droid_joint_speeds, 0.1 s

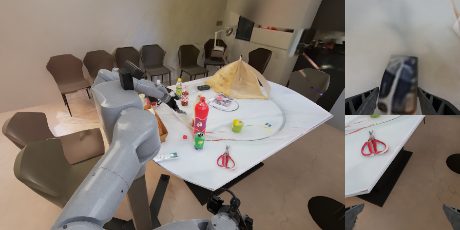R joints 5 49 -33 -119 51 7 34, 248 -399 169, 74 32 -60, 37 -93 -3, 82. L joints 36 -25 -7 -69 -73 20 -12, 529 400 46, 61 -18 -77, -30 -95 -2, 40. Camera -108 -557 795, 42 71 -57, 86 -51 0

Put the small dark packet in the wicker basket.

[0.00, 0.00, 0.00, 0.00, 0.00, 0.00, 0.00, 0.01, 0.00, 0.83, 0.12, -0.76, 0.03, 0.00, -0.04, 0.58]
